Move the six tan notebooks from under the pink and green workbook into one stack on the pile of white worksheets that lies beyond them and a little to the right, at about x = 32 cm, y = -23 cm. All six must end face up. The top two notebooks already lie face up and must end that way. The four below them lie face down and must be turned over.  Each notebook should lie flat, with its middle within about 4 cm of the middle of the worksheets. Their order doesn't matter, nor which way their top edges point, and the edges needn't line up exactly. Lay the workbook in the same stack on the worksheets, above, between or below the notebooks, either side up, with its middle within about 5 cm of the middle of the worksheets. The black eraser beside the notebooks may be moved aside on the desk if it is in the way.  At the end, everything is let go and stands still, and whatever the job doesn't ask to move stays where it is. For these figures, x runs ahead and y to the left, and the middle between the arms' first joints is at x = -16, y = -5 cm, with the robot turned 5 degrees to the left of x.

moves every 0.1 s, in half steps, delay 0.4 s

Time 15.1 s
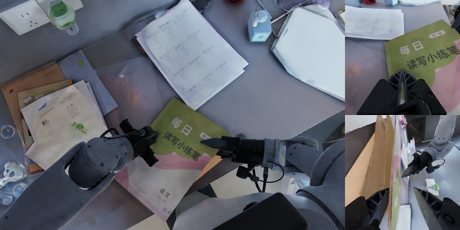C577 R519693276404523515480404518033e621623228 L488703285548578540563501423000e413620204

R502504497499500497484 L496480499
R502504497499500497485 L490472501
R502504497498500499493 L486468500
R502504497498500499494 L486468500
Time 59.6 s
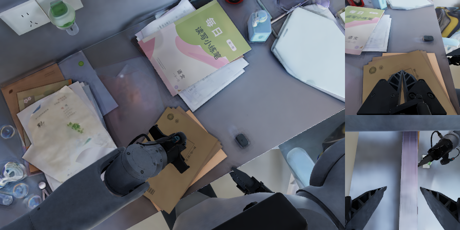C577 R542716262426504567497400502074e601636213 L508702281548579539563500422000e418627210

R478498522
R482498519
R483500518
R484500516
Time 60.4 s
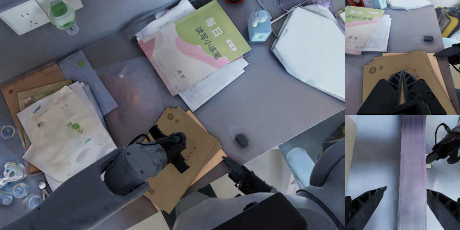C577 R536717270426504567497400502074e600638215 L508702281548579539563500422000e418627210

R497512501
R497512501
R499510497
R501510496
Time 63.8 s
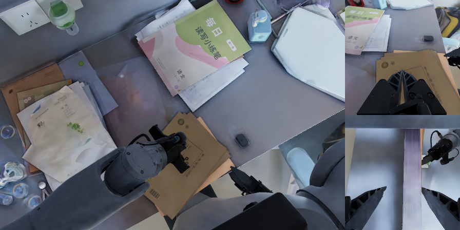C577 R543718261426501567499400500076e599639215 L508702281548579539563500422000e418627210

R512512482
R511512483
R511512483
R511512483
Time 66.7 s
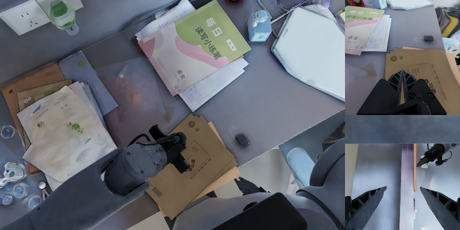C577 R548715255423505564497400505065e605633214 L508702281548579539563500422000e418627211

R507488500494482498492
R506490502494484498500 L503500499
R506490502493486500486
R506492502496486499486
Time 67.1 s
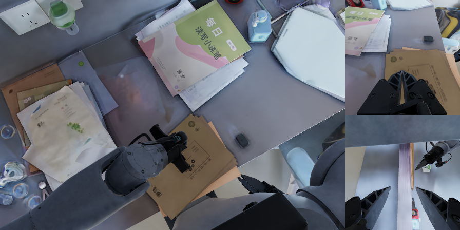C577 R550713256415509552496401510048e612628218 L509702282548578539563500422000e419628211

R504492501496488499493 L502502501
R504494501496490499500 L503502499
R504494501496490499500 L503500499
R505494503496490499500
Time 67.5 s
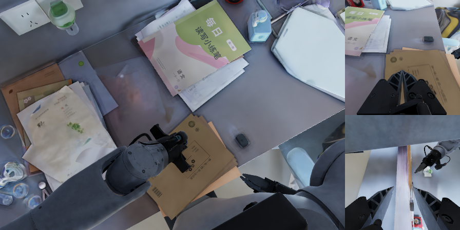C577 R551711256411511544494401514035e616626221 L509701282548578539563500422000e419628211

R503494502497494501500
R503496502497494501486
R502496501497492501486
R503496502498492499492
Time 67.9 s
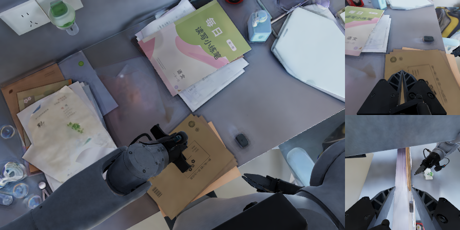C577 R552710256408513538493402517034e619624224 L509702282548579539563500422000e419628211

R502496501498492499500 L502500501
R503496499496492499500
R503496502496492499500
R503496502497494501500
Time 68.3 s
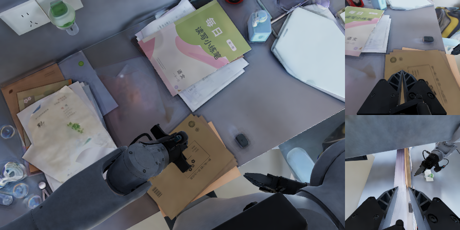C577 R552709257407514533492402518021e621622227 L509702282548579539563500422000e419628211

R503494502497494501500 L502500501
R503494502497492501500 Le498494511
R502496501498494499500 Le496494509
hold
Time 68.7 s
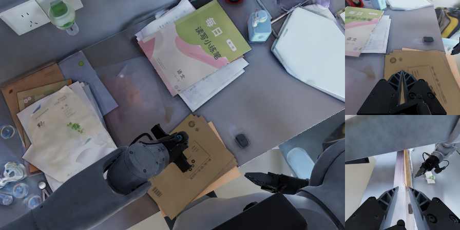C577 R553708257405515527491403521020e623621230 L510702282548579539563500422000e419628212

hold
hold
hold
R489500505499494502500 L497508501
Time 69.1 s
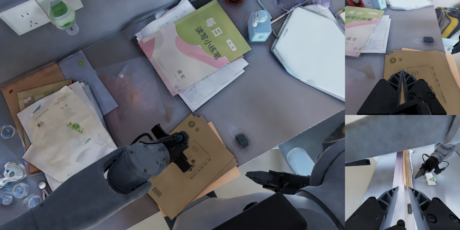C577 R553708257404516524490403521020e624620231 L510702282548579539563500422000e419628212

R478500507496488502500 L494514501
R469500511499486502500 L494518498
R478498507499490502500 L498512499
R479496506 L498512499
R478498504 L499514497
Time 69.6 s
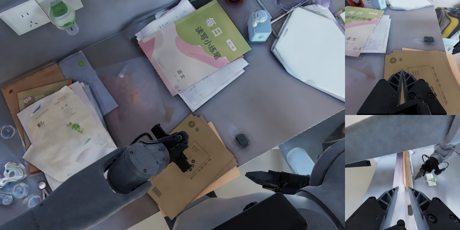C577 R552708257403516520489403523020e624620232 L509703282548579539563500423000e419628213

R481488504 L498512496
R489480502 L501504496
R497474501
R499472502
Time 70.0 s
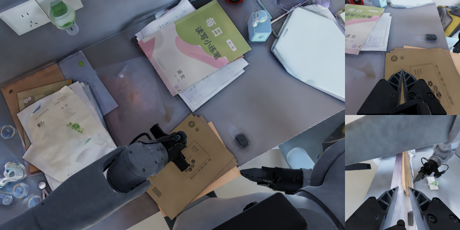C577 R547707259402515516488403523020e624621235 L508705282548579539563501423000e419628213

R498470503
R496468502 L501502496
R496468502 L501504496
R495468504 L499504494
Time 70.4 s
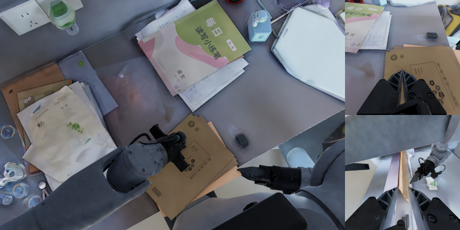C577 R546703259402515516489403523020e626618235 L508706282548578540563500423000e419628213

R496476502 L499506494
R492488504 L498508492
R490496508 L498508492
R483498515 L498508492
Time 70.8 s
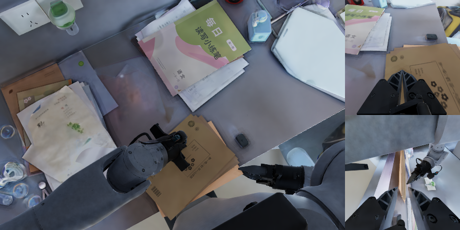C577 R545697260403516516488403523020e628613236 L509705283548578540563501423000e419628213

R476500522 L498508492
R472500524 L498508492
R473502523 L498508492
R478500519 L498508492
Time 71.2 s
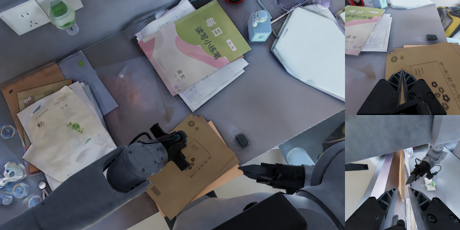C577 R544697261403517515487404523020e628613236 L509705283548578540563501423000e419628213

R478500519 L498508492
R475502519 L498508492
R473500523 L498508492
R472500524 L498508492
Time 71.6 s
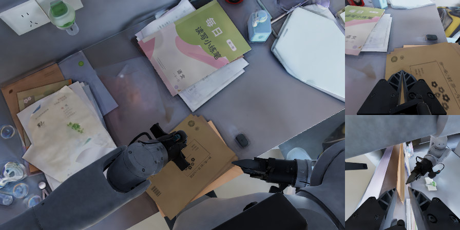C577 R540698264403516515487404523021e627615237 L509705283548578540563501423000e419628213

R478498519 L498508492
R488498511502500504490 L498494492
R494502506502500504490 L498482492
R496502502502502501494 L499482494
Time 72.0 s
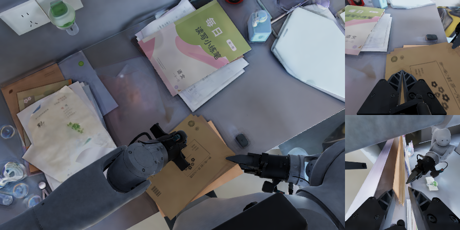C577 R536700268403517515487404523021e626618237 L509705283548578540563501423000e419628213

R497502501500502500488 L494478501
R498500499500500500488 L488472499
R500500500500500500491 L487468498
R500500500500500500492 L487468498
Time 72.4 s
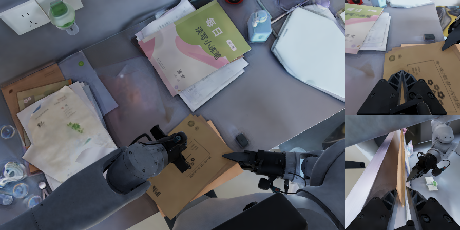C577 R535700269402515516488403522011e625620238 L509703281548579539563500422000e418627212

R498500499500500500492 L487470498
L486470500
L488472499
R504470508506500494492 L460450495502500501517
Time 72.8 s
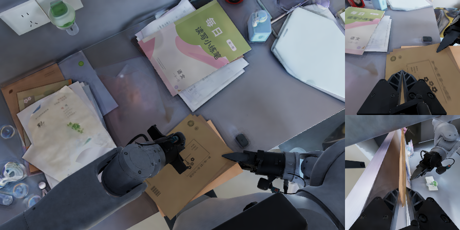C577 R534701269403516516488403522008e625620237 L507698280548579538563500422000e416624210

R509440516512502489492 L432426486502502501517
R509424537517514499492 L413416490503500502528
R503424553519524508492 L413416490504498501518
R502426566521530512492 L415416491504498501526
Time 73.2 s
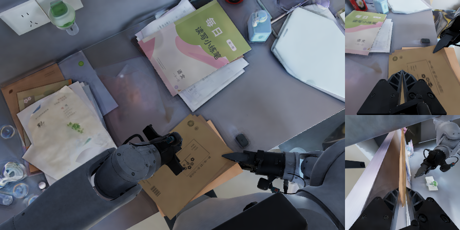C577 R535697270403518518485403519008e627616237 L501690278549579537562499422010e413617204

R501426570523530513493 L414416488503498502518
R501456542513518509493 L440440496503498502526
R501482513504506505493 L467468502503498502518
R501496503 L486480500502500501509
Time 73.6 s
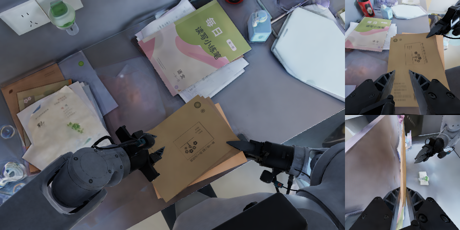C577 R536684281406512533491401508008e629610235 L487676274549579537562498421041e408605193

R501496503 L487482501
R501496503 L490484501
R501496503 L490484501
R499494502 L490486501
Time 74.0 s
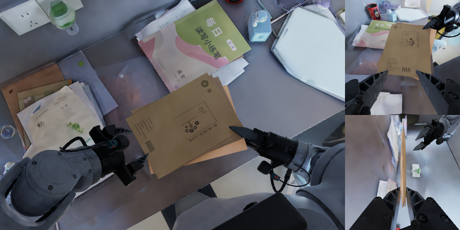C577 R536678286409506541495400503008e629609232 L478668273548579538562500422066e408597184

R499494502 L492486502
R501498503500502500493 L493488500
R501498503 L493488500
L494490501
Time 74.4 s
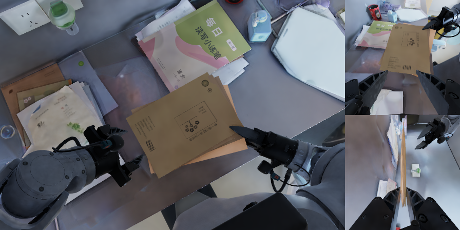C577 R536678286409506541495400503008e629609232 L476666273548579538562500422066e409595183

L496490502
L496490502
L496490502
L496490502
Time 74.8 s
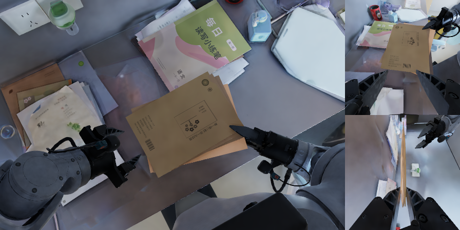C577 R536677286409506542495400503008e629609232 L474664273548579538563500422066e409594181

R499498502 L497490501
L497492501
R500500500502500501493 L497492501
R502500501 L496492502
